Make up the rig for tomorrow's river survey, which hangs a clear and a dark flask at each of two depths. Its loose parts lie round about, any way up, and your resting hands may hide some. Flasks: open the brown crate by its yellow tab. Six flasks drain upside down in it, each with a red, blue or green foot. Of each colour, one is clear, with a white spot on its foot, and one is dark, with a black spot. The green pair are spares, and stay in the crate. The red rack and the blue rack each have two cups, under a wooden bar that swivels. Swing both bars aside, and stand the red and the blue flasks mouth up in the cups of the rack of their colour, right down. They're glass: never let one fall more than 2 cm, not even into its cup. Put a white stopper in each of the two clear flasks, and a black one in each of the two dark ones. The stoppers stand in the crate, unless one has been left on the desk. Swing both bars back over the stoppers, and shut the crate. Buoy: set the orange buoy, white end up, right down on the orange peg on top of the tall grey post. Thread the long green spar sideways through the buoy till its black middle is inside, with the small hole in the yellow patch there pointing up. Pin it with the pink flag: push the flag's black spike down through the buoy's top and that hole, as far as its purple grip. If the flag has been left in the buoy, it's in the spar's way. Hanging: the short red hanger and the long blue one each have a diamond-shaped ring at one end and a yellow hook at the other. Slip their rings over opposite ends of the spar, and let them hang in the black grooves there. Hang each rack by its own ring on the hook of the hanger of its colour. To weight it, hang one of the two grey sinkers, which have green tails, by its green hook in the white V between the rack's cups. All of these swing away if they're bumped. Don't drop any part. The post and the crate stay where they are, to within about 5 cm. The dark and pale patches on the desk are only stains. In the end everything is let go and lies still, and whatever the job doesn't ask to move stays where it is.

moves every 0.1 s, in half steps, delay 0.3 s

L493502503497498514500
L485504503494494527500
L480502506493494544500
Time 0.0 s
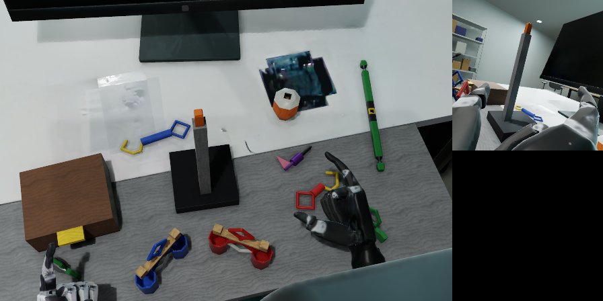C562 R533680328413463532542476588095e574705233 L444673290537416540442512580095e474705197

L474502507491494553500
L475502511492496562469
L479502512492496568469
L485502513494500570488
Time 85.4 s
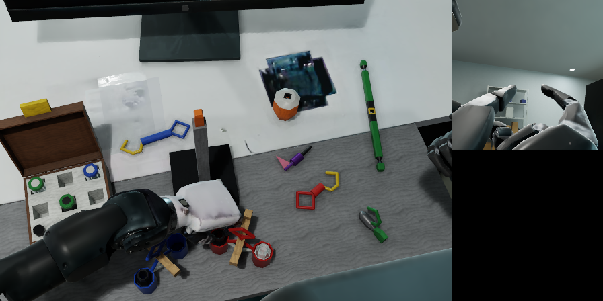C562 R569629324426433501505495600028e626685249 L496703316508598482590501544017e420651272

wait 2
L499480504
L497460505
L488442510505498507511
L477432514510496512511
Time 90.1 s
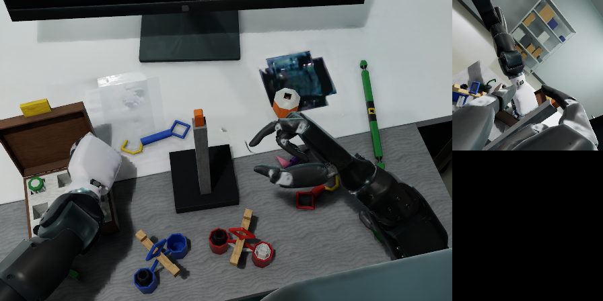C562 R507648325404501474481428567029e590691277 L436703346456587524549501587025e413661258

R494496499 L502462502
L502456502
L499454504
L499454504
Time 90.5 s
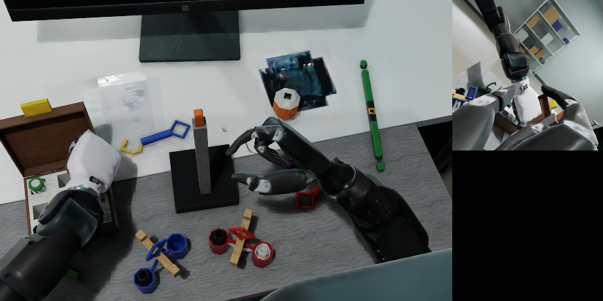C562 R501648322404503471479427565029e585692278 L436701346457587523549501587025e413661258

L508444502505502495500
L517436497506504489500
L544444484514510472500
L571456473519516457500
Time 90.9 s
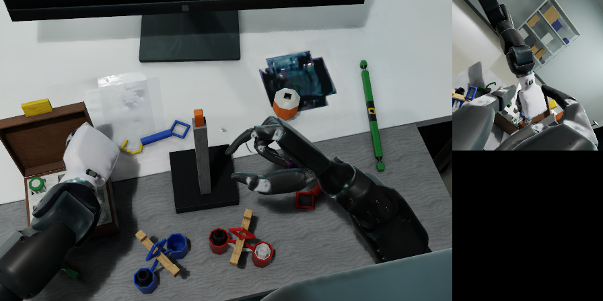C562 R501648322404503471479427565029e585692278 L437694346458588523549501587025e411658258

L575468462521516449500
L568474457519514447500
L559462459517510444500
L555454462516508442500e513562447
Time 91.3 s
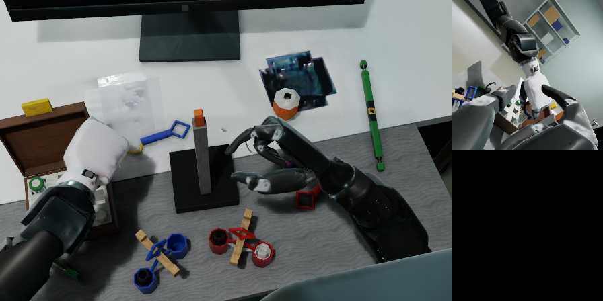C562 R501648322404503471479427565029e585692278 L448684343480592535555481581025e409659255

L548442467514506442500e521564457
L549438471512506439500
L551436471510508439500
L548434475508508438500
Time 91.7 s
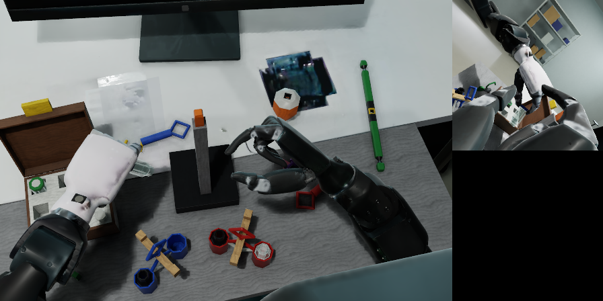C562 R501648322404503471479427565029e585692278 L460676336518587545547452574025e409667246

L546436475506508438500
L546440473506510438500e558564487
L544450466505508436500e569574479
L542458462504508431500
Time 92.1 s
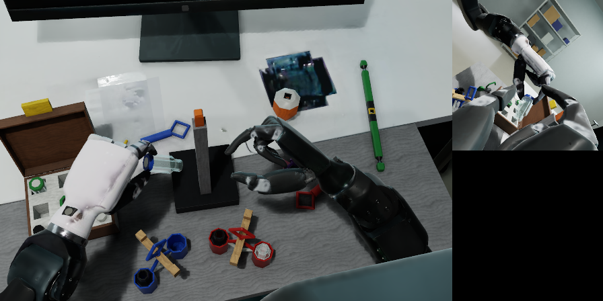C562 R501648322404503471479427565029e585692278 L471663330555569547527432568025e415677241

L532474462500504439500
L521486466498500449500
L512494472498496459500
L509498475499496467500e568544467
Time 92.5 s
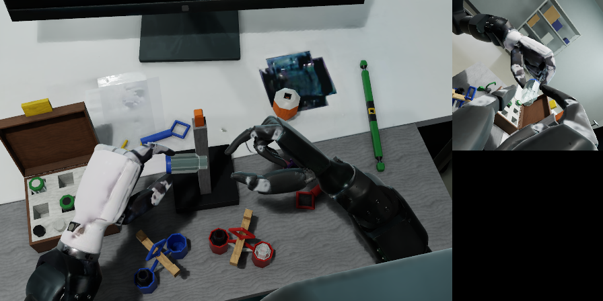C562 R501648322404503471479427565029e585692278 L479653324581537544499424565025e426689237

L503500486500496482500e547528479
L501500494500498492500
hold
L498496498
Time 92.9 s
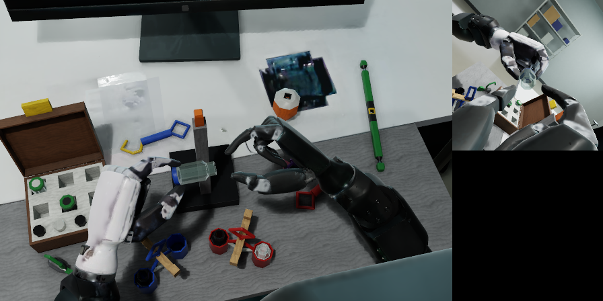C562 R501648322404503471479427565029e585692278 L482652319588516546479427566025e436697232

L498496498
L498496500
hold
hold
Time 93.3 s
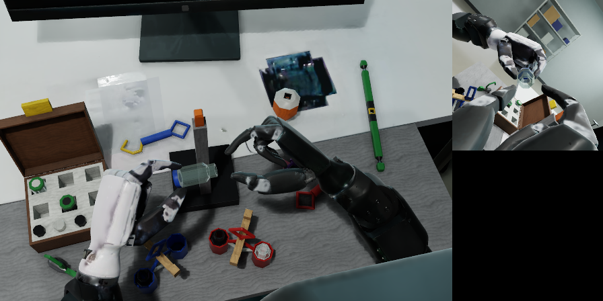C562 R501648322404503471479427565029e585692278 L482652319588514546477428566025e439698230

hold
R486504499496496499500
R472508496492492498500
R469504494494494499500
R473498491
R477496491
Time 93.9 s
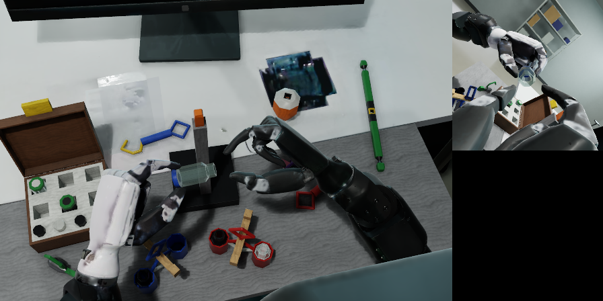C562 R499649322404503471478428565029e584692278 L482652319588514546477428566025e439698230

R478500489
R485498493
R493498496
R498498500500500500476
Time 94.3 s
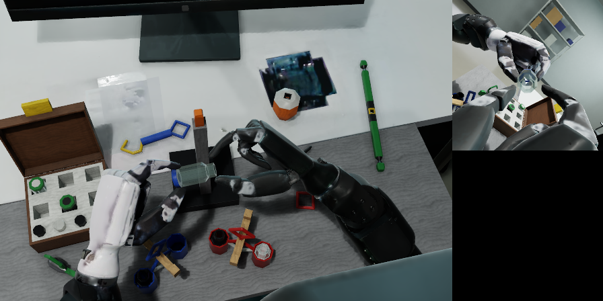C562 R495649321405503469476429566029e581692279 L482652319588514546477428566025e439698230

R500500500500500500476
R500500500500500500491
hold
hold
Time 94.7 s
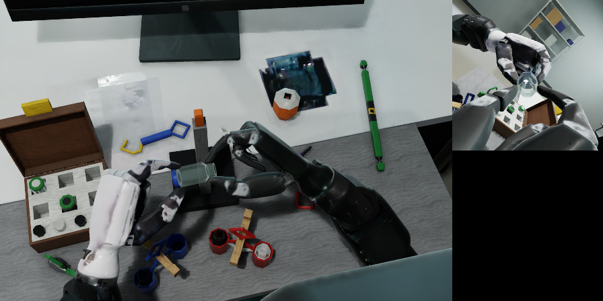C562 R493649320405503469476429566019e579692279 L482652319588514546477428566025e439698230

hold
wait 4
L500500500500500500523
L500500500500500500523
L500500500500500500511
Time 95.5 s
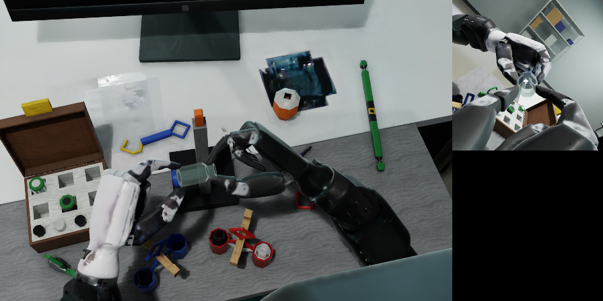C562 R493649320405503469476429566017e579692279 L482652319588514546477428566025e439698230

hold
hold
hold
hold
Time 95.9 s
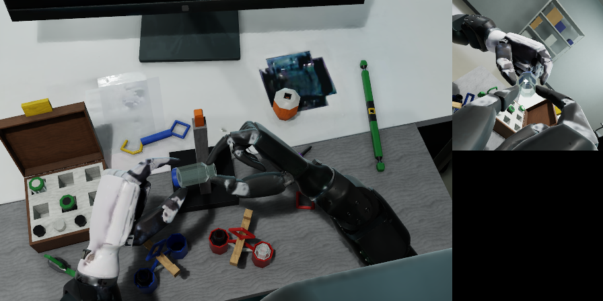C562 R493649320405503469476429566017e579692279 L482652319588514546477428566035e439698230

L489496485
L477494473
L460500463498504510492
L447512461496504518492
R496512489508496489500 L435534479492508537500e415454465
R493524476517492479500 L433554497487514553500
R497540467525486466500 L424562513484512558500
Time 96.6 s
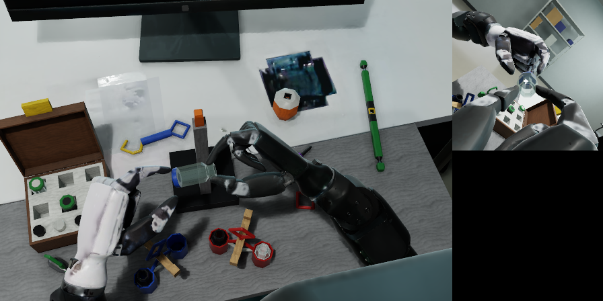C562 R493649320405503469476429566017e580692279 L477651314588516544480428566035e434696227

R503550466533484460500 L421558517484510560500
R515562466538482453500 L425556517484508558500
R526566464541478451500 L427558518482508558500
R537566467541476451500 L432560521480504557500
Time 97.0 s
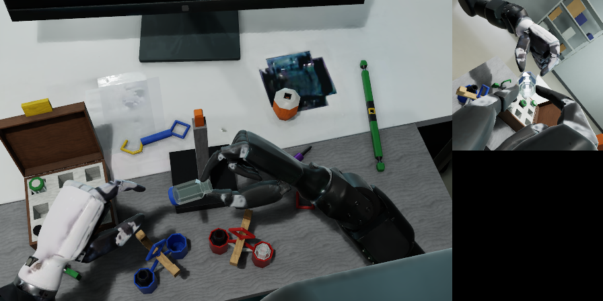C562 R491655316409522464460428557017e583690282 L466661312582547534509432572034e418686223

R543566468541476451500 L436560524480502557500
R532566482537472448500e537428560 L442556523478502557500
R518562493533468446500e510416573 L444554525476500556500
R474544517528470442500 L443548527478496557500
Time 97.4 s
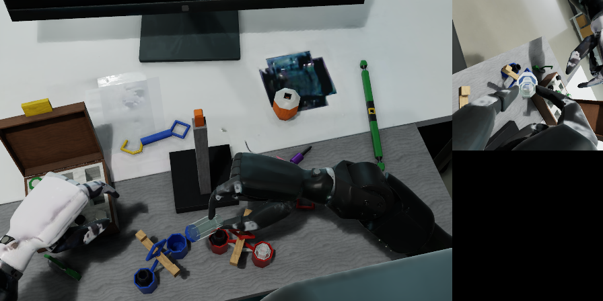C562 R496669308428559462431435530017e591682289 L453674316559578522536450579034e407673226

R434526536522474443500 L441544529479492555500e486446550
R398504539519478447500 L450540525483492545500e491458543
R381490533519482447500 L455538521488492540500
R398502520518488461500e354404536 L473542513493494525500
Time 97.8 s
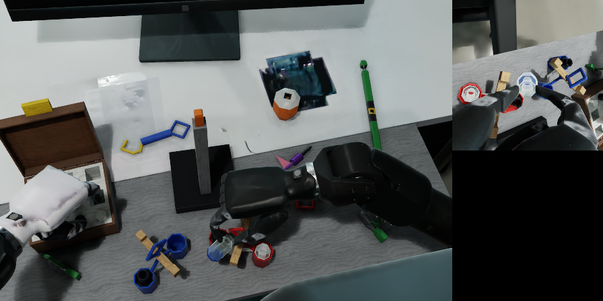C562 R497683307465586464407464504017e589668301 L442686320525597508548481585034e403665234

R419516508518492473500e389434512 L489546506495498513500
R460520504511494486500 L500532500
R485516501503498495500 L500516498
R496510501 L500504500e492486500
